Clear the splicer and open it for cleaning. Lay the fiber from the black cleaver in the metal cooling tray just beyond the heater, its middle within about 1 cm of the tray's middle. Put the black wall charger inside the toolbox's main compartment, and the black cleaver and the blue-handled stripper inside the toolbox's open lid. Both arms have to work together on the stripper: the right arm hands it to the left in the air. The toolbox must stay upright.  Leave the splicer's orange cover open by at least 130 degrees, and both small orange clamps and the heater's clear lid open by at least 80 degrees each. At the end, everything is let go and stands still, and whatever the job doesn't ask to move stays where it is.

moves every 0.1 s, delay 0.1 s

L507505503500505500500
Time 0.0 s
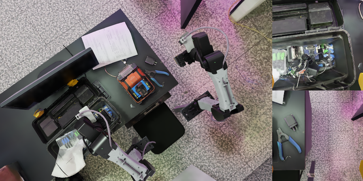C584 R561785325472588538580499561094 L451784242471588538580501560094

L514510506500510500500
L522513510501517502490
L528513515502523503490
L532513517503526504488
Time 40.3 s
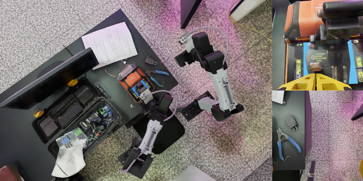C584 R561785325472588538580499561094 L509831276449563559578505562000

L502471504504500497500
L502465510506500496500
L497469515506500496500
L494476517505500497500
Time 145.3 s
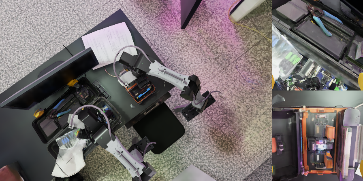C584 R499815296482597484437501577095 L434796239438577512520501598093

R494501506
R494501507
R494501506
R495503505
R497504505
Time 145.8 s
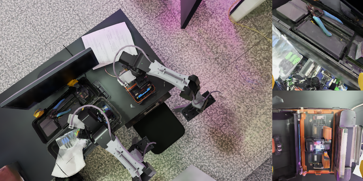C584 R498815297481597485437500577095 L434796239438577512520501598093

R499503504
R500501503
hold
hold
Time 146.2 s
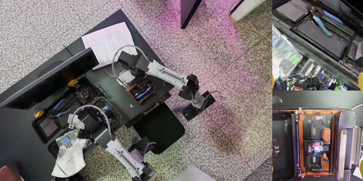C584 R497816297482597485437500577095 L434796239438577512520501598093

R500496509502504503500
R499492516502508505500
R500490529502513507500
R503489535502517508500
R503489528501515508500
R504490521500513507500
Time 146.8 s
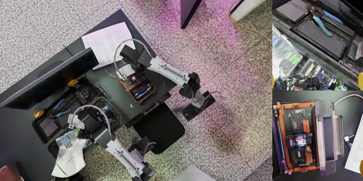C584 R496815307475596490446495584095 L434796239438577512520501598093

R505491515499511506500
R506490514499511506500
R506490511499510506500
R506489508499508505500
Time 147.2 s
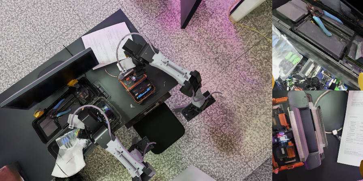C584 R496815314469595494455491589095 L434796239438577512520501598093

R505490504499506504500
R504490504499506505500
R503489505500506505500
R505490505499506505500
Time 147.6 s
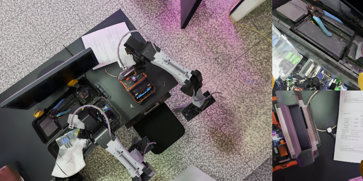C584 R496815317467594496460490591095 L434796239438577512520501598093

R505490505499506505500
R505490502499505504500
R505490498499503503500
R504490496499502503500
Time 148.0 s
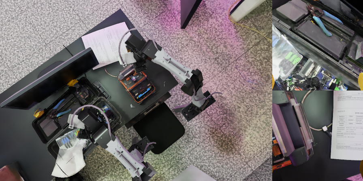C584 R496815320465594497464489593095 L434796239438577512520501598093

R504490496499502503500
R504490496499502503500
R504490496499502503500
R503492497500502503500
R502495499
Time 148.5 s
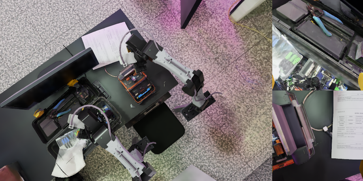C584 R497813319463593497465489593095 L434796239438577512520501598093

hold
R501502500
R500503500
hold
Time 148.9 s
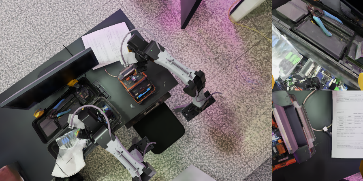C584 R497812319462593498466489593095 L434796239438577512520501598093

hold
hold
hold
hold
